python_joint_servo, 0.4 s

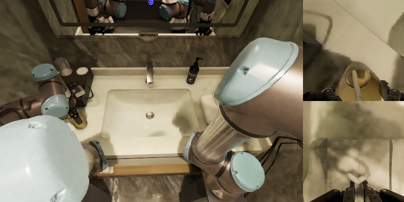R joints 54 -96 136 -132 -93 -37, 366 -456 80, 0 -7 -100, -3 100 -7, 16. L joints -64 -70 -146 -55 90 -103, 303 339 75, 0 0 -100, -77 -64 0, 72. Camera -111 -1 763, 60 -5 -80, -4 -100 3
right.servo_j([0.950, -1.679, 2.375, -2.307, -1.628, -0.648])
right.gripper.move(0.016)
left.servo_j([-1.111, -1.213, -2.543, -0.959, 1.569, -1.802])
left.gripper.move(0.072)

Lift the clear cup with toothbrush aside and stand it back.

right.gripper.move(0.000)
left.servo_j([-1.141, -1.034, -2.343, -1.334, 1.569, -1.833])
left.gripper.move(0.032)
